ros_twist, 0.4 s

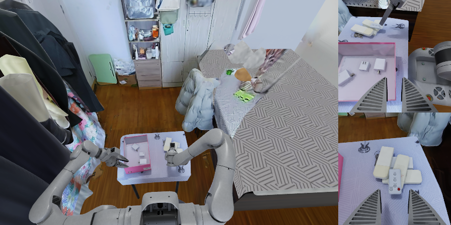R 515 -79 94, 53 -4 -84, -8 -100 0, 62. L 410 255 166, 7 -57 -82, -99 -13 0, 34. Camera -120 -16 1281, 68 -4 -73, -4 -100 1

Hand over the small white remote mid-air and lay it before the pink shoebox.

right_twist: {linear: {x: 0.031, y: -0.004, z: -0.046}, angular: {x: 0.00, y: 0.02, z: 0.03}}
right_gripper: {position: 0.056}
left_twist: {linear: {x: 0.000, y: 0.000, z: 0.000}, angular: {x: 0.00, y: 0.00, z: 0.00}}
left_gripper: {position: 0.035}
